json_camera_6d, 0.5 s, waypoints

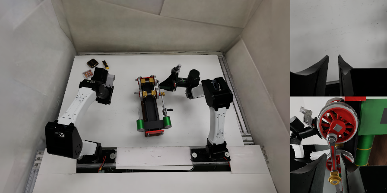R 99 -69 989, -99 -12 7, 0 52 86, 26. L -210 32 926, 8 15 98, 98 17 -11, 18. Camera 953, 0 -51 -86
{"right": {"position": [0.099, -0.069, 0.989], "rotation": [0.140, -0.848, 0.511, 0.002, 0.516, 0.857], "gripper": 0.026}, "left": {"position": [-0.210, 0.032, 0.926], "rotation": [0.184, -0.974, 0.136, 0.979, 0.170, -0.109], "gripper": 0.018}}

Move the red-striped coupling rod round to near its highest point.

{"right": {"position": [0.096, -0.068, 0.989], "rotation": [0.132, -0.846, 0.516, 0.004, 0.521, 0.853], "gripper": 0.025}, "left": {"position": [-0.210, 0.032, 0.926], "rotation": [0.185, -0.973, 0.137, 0.979, 0.171, -0.110], "gripper": 0.019}}
